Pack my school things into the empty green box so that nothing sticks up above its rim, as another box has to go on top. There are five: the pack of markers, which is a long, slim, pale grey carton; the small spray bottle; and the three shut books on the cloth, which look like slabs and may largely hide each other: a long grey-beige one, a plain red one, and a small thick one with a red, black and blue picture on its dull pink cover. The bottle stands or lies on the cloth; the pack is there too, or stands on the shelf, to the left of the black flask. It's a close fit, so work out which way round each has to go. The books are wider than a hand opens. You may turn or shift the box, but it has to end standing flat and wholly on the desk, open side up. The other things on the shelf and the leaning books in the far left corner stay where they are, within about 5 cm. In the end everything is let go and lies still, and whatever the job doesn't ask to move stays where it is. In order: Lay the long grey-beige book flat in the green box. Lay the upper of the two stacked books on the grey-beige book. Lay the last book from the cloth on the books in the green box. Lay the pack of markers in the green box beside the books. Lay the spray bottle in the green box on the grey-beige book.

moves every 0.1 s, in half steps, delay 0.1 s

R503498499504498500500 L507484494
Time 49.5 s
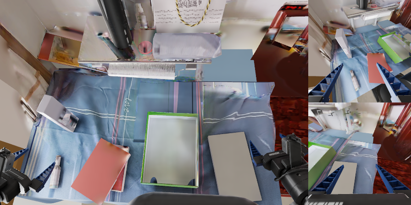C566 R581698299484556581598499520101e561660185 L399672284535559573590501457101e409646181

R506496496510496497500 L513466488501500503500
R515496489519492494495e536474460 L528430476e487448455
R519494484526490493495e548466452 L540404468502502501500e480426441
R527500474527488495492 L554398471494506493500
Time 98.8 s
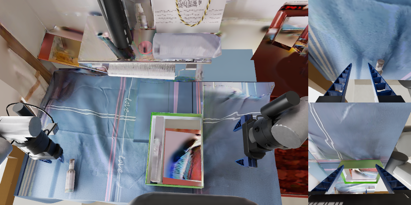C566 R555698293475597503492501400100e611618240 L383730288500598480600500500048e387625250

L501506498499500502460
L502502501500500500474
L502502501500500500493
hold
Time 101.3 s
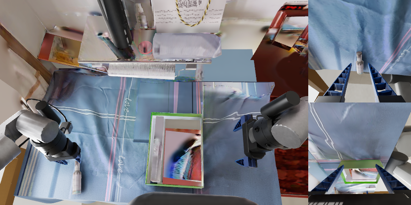C566 R555698293475597503492501400100e611618240 L405720285502598479599500510049e384621248

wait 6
L499512497
L500524494
L501544487
L500554483
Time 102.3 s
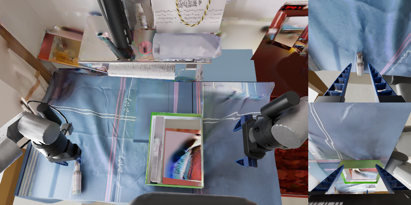C566 R555698293475597503492501400100e611618240 L405723284502598480599500510049e385622247

L500546483500498500500
L502534490
L501516496500500500460
L501506498500500500460
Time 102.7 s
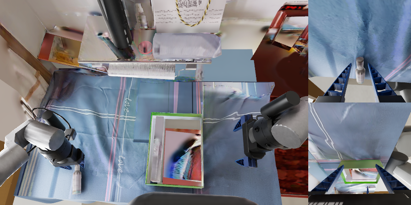C566 R555698293475597503492501400100e611618240 L405731282502598480599500511042e386626247

L500502500500500500473
L500500500500500500490
L500500500500500500490
L500502500500500500490
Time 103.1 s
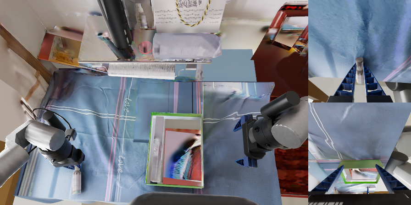C566 R555698293475597503492501400100e611618240 L405731282502598480599500511019e386626247

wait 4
L500488500
L500476500
L507454503500496500490
L516438508500494500490
L560446529499480497490
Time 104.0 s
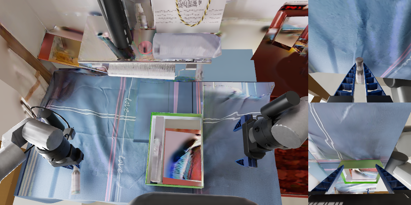C566 R555698293475597503492501400100e611618240 L406725281502598479599500513019e385624247

L600460547498466495490
L623464553499464491490
L619464552498462493490
L618464549498462493490e542532535
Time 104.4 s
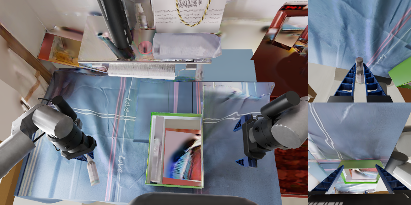C566 R555698293475597503492501400100e611618240 L425717289510597479593499537019e389625253

L619462547498462493490e547534535
L619464547498460493490
L618466549498460495490
L618470549497460497490
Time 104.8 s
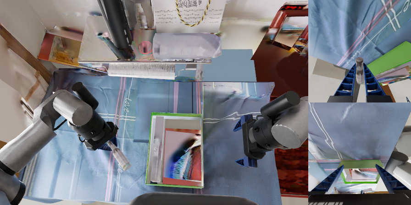C566 R555698293475597503492501400100e611618240 L450710299520596481577497564019e399631260

L620474550499460497490
L619480547498458499490
L619484547498456499490
L621488548499454502490
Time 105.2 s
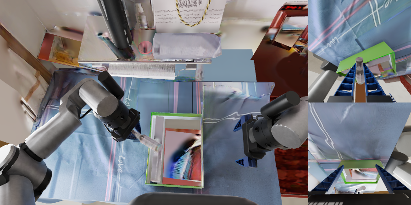C566 R555698293475597503492501400100e611618240 L474706308526596486552498586019e413635269

L621494548500452506490e603516533
L611498545501456509490e608512526
L603500539503458510490
L570498529503470510490
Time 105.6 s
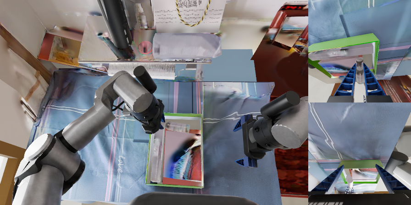C566 R555698293475597503492501400100e611618240 L497706318524597495518500598019e431637275

L547498516502484505490
L518500509501492503490
L507498503
L501498503
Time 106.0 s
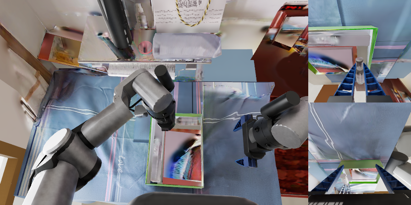C566 R555698293475597503492501400100e611618240 L505707321521598499507500600019e441636277

L501496503
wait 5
L500510506
L500520511
L500540511
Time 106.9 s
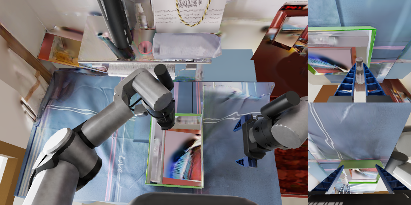C566 R555698293475597503492501400100e611618240 L505707322521598499507500600019e442636277

L500554511
L497562503
L499562497
L500546496
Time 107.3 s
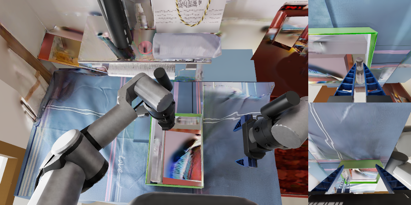C566 R555698293475597503492501400100e611618240 L505718324521598499507499600019e446637276

L500530496
L501514498500500500514
L498506499500500500506
L497504501
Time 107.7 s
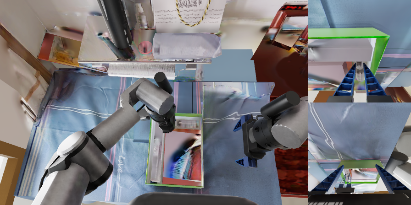C566 R555698293475597503492501400100e611618240 L505722323521598498507500600022e448638275

L497504503
L497504503
L495504502
L495504502
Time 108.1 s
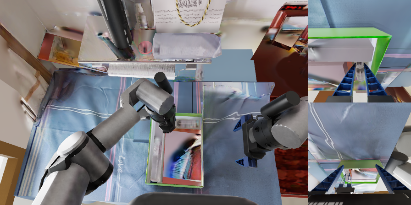C566 R555698293475597503492501400100e611618240 L505723323521598498507500600023e448638275

L497502503
L497502503
L497502503
L497502503
L497502501
L497504501
L497502503
L497494503
L497486501
L500464500
L501446498
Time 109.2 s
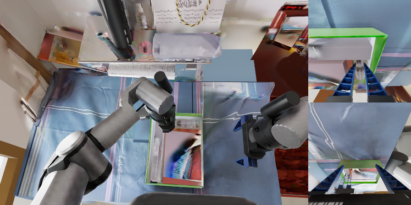C566 R555698293475597503492501400100e611618240 L505720323521598499507500600023e447638275

L499422502501500498534
L497406501501500498534
L497408503500502500540
L497414503500502500536
